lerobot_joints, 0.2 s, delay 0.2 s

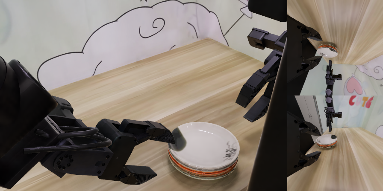R joints 5 -58 77 -93 -84 3 23, -4 -104 87, 0 82 -57, 0 -57 -82, 69. L joints 16 61 -61 -93 81 9 -26, -3 141 87, 0 -82 -58, 0 -58 82, 69. Camera -360 439 534, 67 -49 -55, -59 -81 0
{"right_j1.pos": 5.0, "right_j2.pos": -58.3, "right_j3.pos": 77.0, "right_j4.pos": -92.8, "right_j5.pos": -84.3, "right_j6.pos": 3.4, "right_j7.pos": 22.8, "right_grip.pos": 67, "left_j1.pos": 16.2, "left_j2.pos": 61.3, "left_j3.pos": -61.4, "left_j4.pos": -92.9, "left_j5.pos": 80.9, "left_j6.pos": 8.8, "left_j7.pos": -26.0, "left_grip.pos": 67}

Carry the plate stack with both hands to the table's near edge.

{"done": true}
